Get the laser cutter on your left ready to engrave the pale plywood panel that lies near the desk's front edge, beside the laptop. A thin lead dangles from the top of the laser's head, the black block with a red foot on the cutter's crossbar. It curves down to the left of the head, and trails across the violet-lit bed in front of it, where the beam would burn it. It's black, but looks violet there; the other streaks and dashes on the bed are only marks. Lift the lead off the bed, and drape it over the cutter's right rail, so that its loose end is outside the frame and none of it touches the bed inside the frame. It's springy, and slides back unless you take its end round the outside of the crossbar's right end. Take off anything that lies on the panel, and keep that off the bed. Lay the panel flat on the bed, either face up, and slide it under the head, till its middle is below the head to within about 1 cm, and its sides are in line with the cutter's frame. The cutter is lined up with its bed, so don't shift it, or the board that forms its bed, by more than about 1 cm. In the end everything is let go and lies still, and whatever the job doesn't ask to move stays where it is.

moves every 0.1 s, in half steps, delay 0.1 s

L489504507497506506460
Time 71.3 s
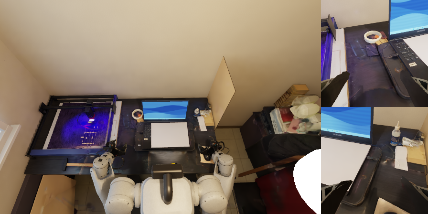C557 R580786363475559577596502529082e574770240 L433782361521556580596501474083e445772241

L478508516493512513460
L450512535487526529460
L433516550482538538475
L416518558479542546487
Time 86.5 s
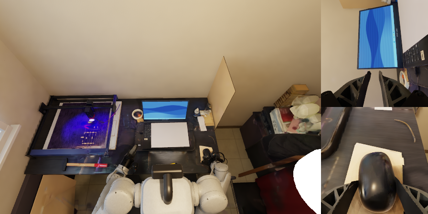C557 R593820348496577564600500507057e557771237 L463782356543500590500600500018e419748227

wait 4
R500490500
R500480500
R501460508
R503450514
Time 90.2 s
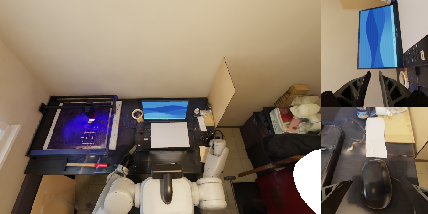C557 R596810384496577563600500506081e565779273 L463782356543500590500600500018e419748227

R498472504
R500488502
hold
hold
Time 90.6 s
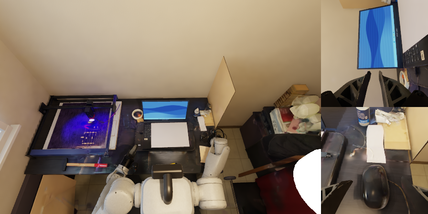C557 R595806384496577564600500506081e565779274 L463782356543500590500600500018e419748227

R498500496499492494460
R499500492499484488460
R498502484498470476460
R494506475495458467460e533496473
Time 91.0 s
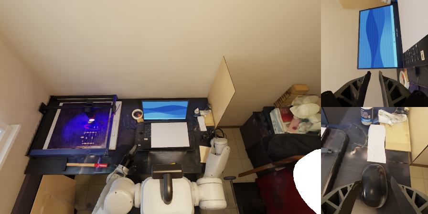C557 R595806383495577563598491518036e569779272 L463782356543500590500600500018e419748227

R493508471494450461464e541492468
R493506471494448459481
R495506467494448459500
R491506469494448459500
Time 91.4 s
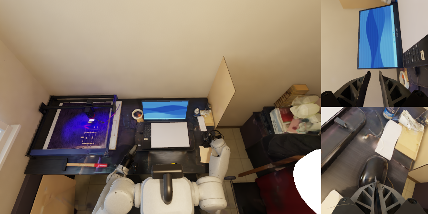C557 R594807377496581558574463556000e581775264 L463782356543500590500600500018e419748227

R493506469494448459500
R491508469494448459500e574462461
R493514469494450461500e572458463
R491522467494450463500
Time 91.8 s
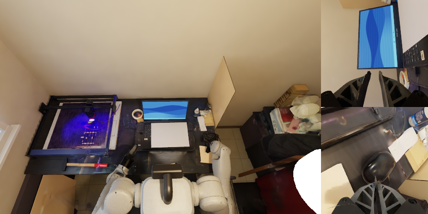C557 R593808372499583555541450576000e591770258 L463782356543500590500600500018e419748227

R493540471495458467500
R494554475495464471500
R494550479496474481500
R497538486497484488500
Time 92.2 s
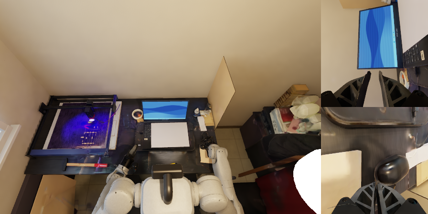C557 R593815368502584554509446584000e598765254 L463782356543500590500600500018e419748227

R499522492497492494500
R497510494
hold
hold
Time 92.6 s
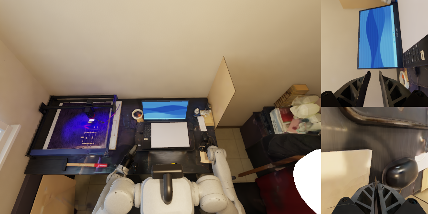C557 R593818367503585553504447585000e599764253 L463782356543500590500600500018e419748227

hold
R500506502
R502510502
R502510504
R500508504
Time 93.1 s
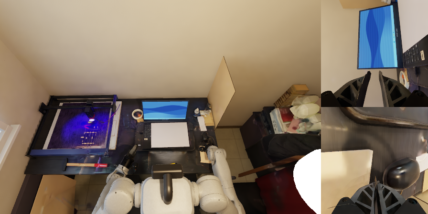C557 R593819367503585553504447585000e599764253 L463782356543500590500600500018e419748227

R502508504
R502510502
R502512502
R500510502
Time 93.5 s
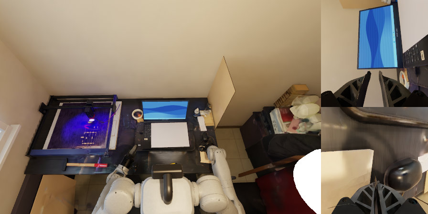C557 R593821368503585553504447585000e599764254 L463782356543500590500600500018e419748227

R500510502
R500510500
R500512500
R500510500
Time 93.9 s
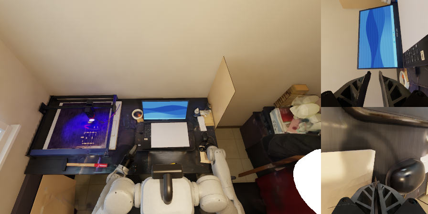C557 R593823368503585553504447585000e599765254 L463782356543500590500600500018e419748227

R498510500
R500500500
R500500500
hold
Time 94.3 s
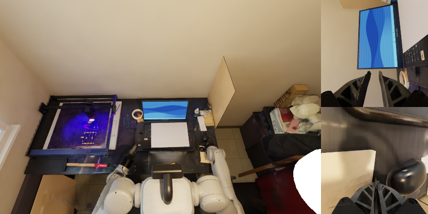C557 R593823368503585553504447585000e598765254 L463782356543500590500600500018e419748227

hold
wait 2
R501504494
R499506488
R500506462
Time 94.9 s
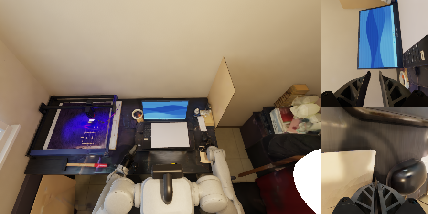C557 R593823368503585553504447584000e598764252 L463782356543500590500600500018e419748227

R500506438
R501506426
R501506426
R499506426
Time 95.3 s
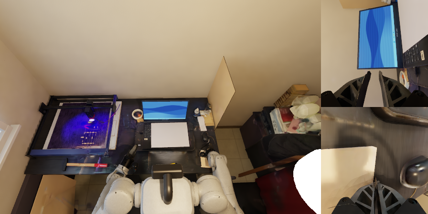C557 R593823356503584554504446584000e597760242 L463782356543500590500600500018e419748227

R500508424
R501508432
R502508438
R502496460
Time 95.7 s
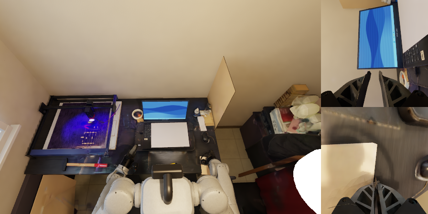C557 R593823344503584554504446584000e595755231 L463782356543500590500600500018e419748227

R500484478
R501468494
R500458500
R502474502
